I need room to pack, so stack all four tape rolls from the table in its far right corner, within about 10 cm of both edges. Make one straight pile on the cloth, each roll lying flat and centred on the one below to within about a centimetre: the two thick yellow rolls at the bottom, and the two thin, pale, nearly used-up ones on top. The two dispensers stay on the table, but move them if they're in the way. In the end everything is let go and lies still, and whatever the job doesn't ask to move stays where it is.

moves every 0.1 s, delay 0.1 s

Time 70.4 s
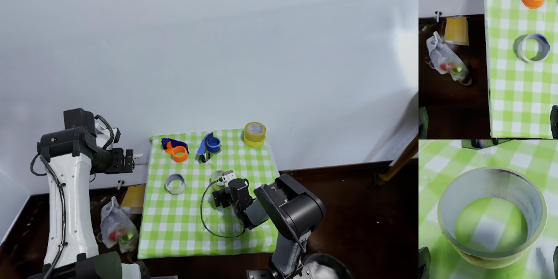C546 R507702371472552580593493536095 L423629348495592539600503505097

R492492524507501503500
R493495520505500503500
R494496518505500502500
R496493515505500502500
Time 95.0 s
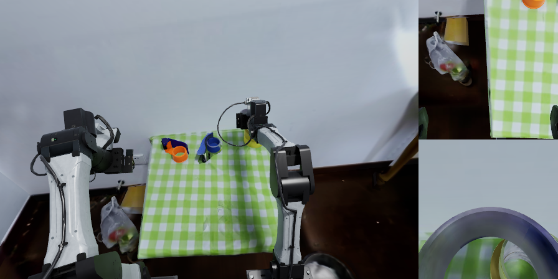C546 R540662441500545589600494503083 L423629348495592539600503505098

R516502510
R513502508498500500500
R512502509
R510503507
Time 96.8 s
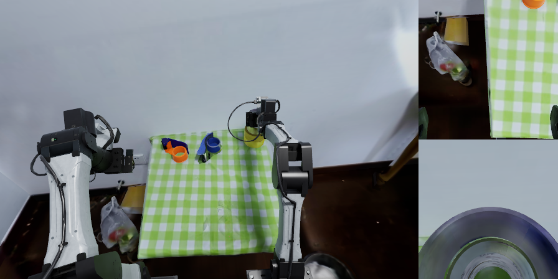C546 R551668448502548588600494501083 L423629348495592539600503505098

R500495501
R500497500
hold
hold
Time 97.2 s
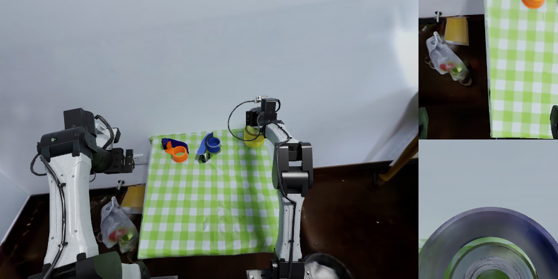C546 R551667448501547588600494502083 L423629348495592539600503505098

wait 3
R501502499
R501505498
R501507498
R501511497
R501515496
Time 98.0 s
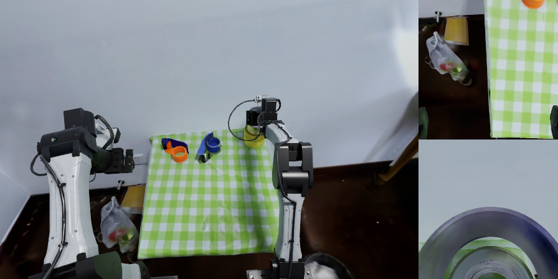C546 R551666449501545589600494501083 L423629348495592539600503505098

R500517496
R500518496
R500516496
R499515497
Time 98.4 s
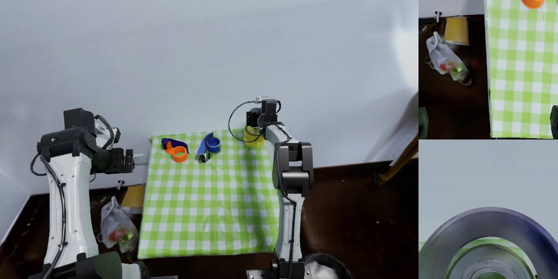C546 R551667449501545589600494501083 L423629348495592539600503505098

R499514497
R499513497
R500514496497501500500
R499514496497500500500
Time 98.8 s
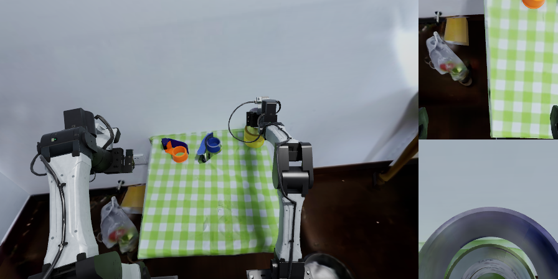C546 R551667449501544590600494501083 L423629348495592539600503505098

R500513497
R500508498
R500505499
R500504499
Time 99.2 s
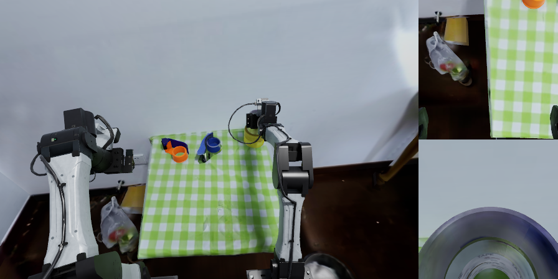C546 R551670448501546589600494501083 L423629348495592539600503505098

R500504500
R500502500
hold
hold
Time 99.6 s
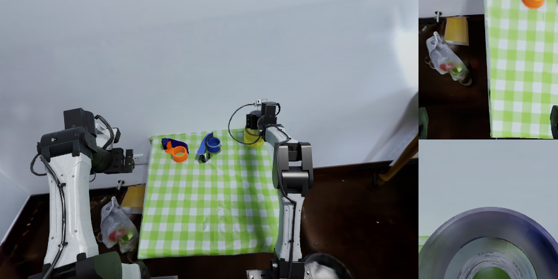C546 R551671448501547589600494502083 L423629348495592539600503505098

hold
hold
R500500500500501500516
R500500500500501500516
R500500500500501500510
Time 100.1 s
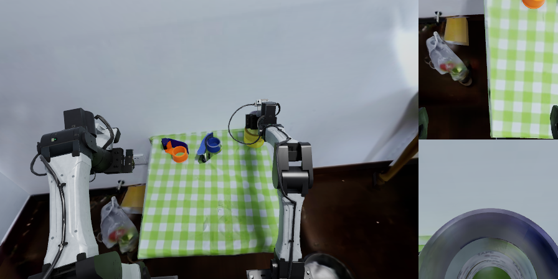C546 R551671448501547588600494502093 L423629348495592539600503505098

hold
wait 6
R501494495
R501488491
R500478484
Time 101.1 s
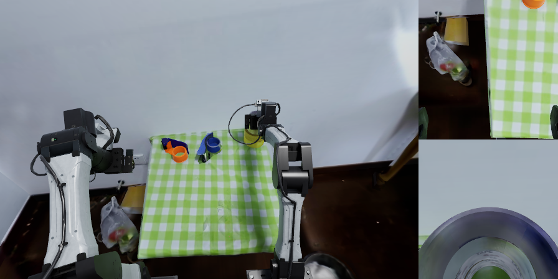C546 R552672447502547588600494501097 L423629348495592539600503505098

R500463479
R500447474503499500500
R500437472505499500500
R501439465504499500500
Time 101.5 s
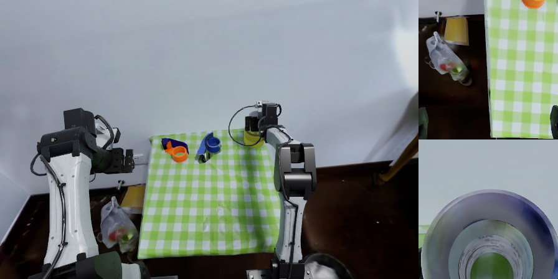C546 R551668442502549587600494501097 L423629348495592539600503505098

R502447459
R502456453
R501459450
R500464454
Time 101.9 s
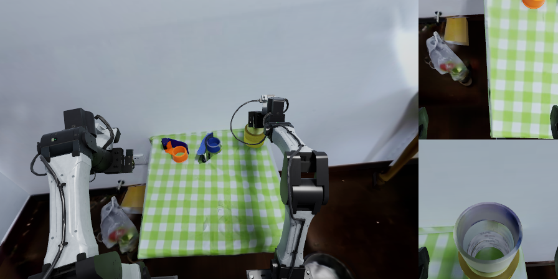C546 R553654431503546589600494500097 L423629348495592539600503505098

R499467459
R499477473
R498487483
R498494490
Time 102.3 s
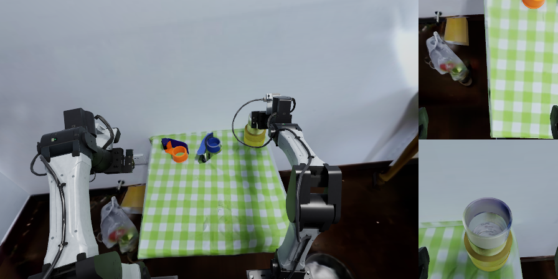C546 R553645421503545589600494499097 L423629348495592539600503505098

R498496491
R498494492
R498492493
R499490495
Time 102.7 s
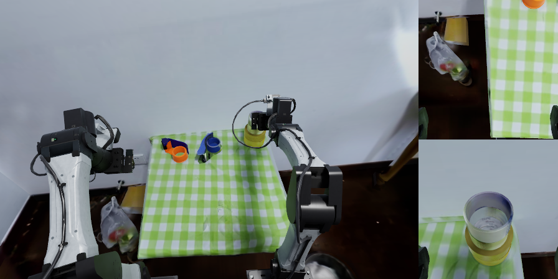C546 R553646420502548588600494500097 L423629348495592539600503505098

R499492498
R500497500
hold
R500502501
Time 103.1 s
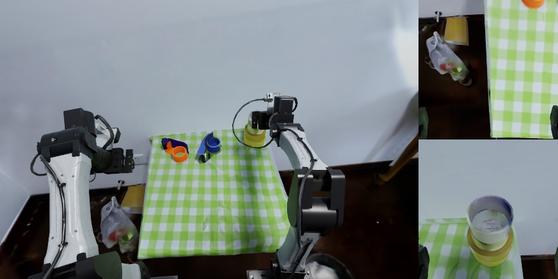C546 R552643419501546589600494501097 L423629348495592539600503505098

hold
hold
hold
hold
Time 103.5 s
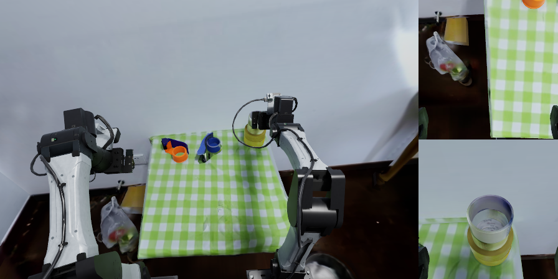C546 R552643419501546589600494502097 L423629348495592539600503505098

hold
hold
hold
hold
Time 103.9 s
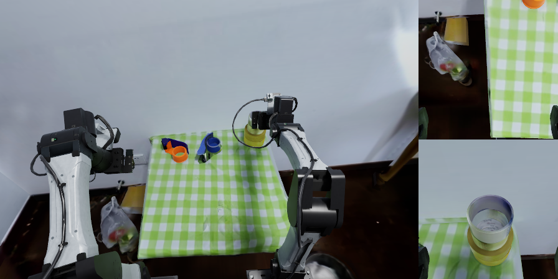C546 R552643419501546589600494502097 L423629348495592539600503505098

hold
hold
hold
hold
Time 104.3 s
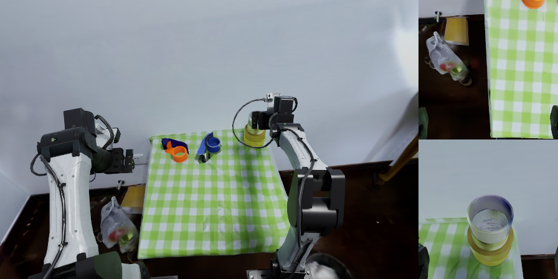C546 R552643419501546589600494502097 L423629348495592539600503505098

done
